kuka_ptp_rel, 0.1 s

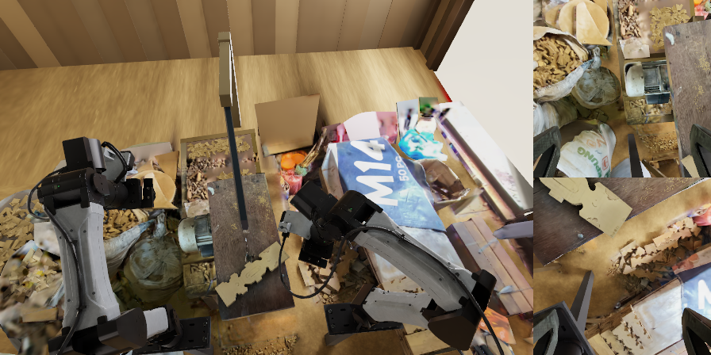R joints 44 67 71 -80 2 -26, 158 -127 199, 19 14 -97, 92 -37 13, 91. L joints 12 76 97 -83 5 10, 274 312 303, 48 1 -88, 0 -100 -1, 98. Camera -127 2 916, 57 -4 -82, -9 -100 -2

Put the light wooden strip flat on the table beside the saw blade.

R: PTP_REL {A1 2.05, A2 1.22, A3 0.14, A4 0.23, A5 0.00, A6 -0.09}
R: GRIP(90.3)
